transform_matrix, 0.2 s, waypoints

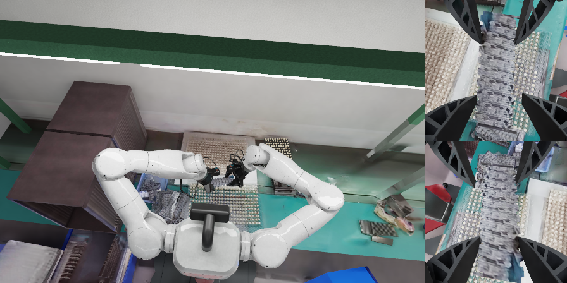R 347 -80 322, -12 46 -88, 97 26 0, 46. L 318 9 327, 14 -33 -93, -95 -31 -3, 66. Camera -166 -7 1457, 54 2 -84, 9 -100 3
right matrix: -0.225 0.967 -0.122 0.347 0.850 0.255 0.461 -0.080 0.477 0.000 -0.879 0.322; gripper: 0.046
left matrix: 0.276 -0.951 0.141 0.318 -0.893 -0.308 -0.328 0.009 0.355 -0.035 -0.934 0.327; gripper: 0.066

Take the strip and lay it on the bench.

right matrix: -0.225 0.967 -0.121 0.347 0.850 0.255 0.461 -0.080 0.477 0.000 -0.879 0.322; gripper: 0.034
left matrix: 0.273 -0.951 0.148 0.317 -0.896 -0.307 -0.321 0.016 0.351 -0.045 -0.935 0.343
